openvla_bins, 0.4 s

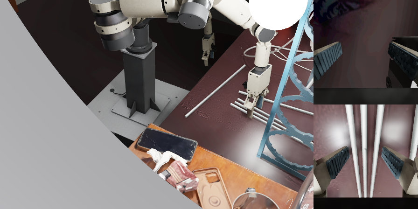R 351 22 1273, 7 76 64, 66 -52 54, 58. L 320 -260 2160, 14 75 65, -50 62 -61, 76. Base. Camera 916, 0 -72 -70

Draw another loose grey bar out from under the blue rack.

128 126 126 128 128 128 95 128 128 128 128 128 128 255 128 128 128
